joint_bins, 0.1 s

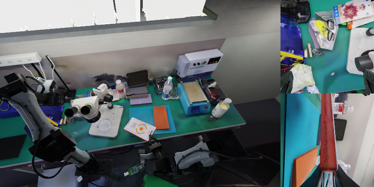R joints 97 89 27 12 75 -48, 127 -34 110, 93 29 -20, 16 17 97, 15. L joints 41 89 110 -87 18 37, 273 482 315, 49 2 -87, 1 -100 -2, 98. Camera -129 21 862, 62 0 -78, -3 -100 -2

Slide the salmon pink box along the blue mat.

130 137 137 99 129 158 0 128 128 128 128 128 128 255
